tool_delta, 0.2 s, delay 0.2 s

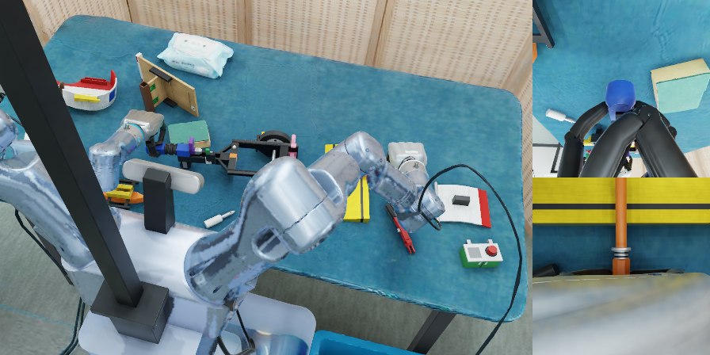R 309 1035 767, -30 95 3, 9 0 100, 15, tips -5 100 108, -24 112 138, -25 80 84, -39 82 69, -57 80 62. L -247 991 818, 50 87 -5, 10 0 100, 23, tips 25 94 113, 55 113 138, 46 80 85, 53 84 62, 67 80 48. Camera 1058, 1 80 59, 100 -1 0

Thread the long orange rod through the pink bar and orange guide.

R513501504500500500485t500500500i500500500 L500500500500500500477i500500500
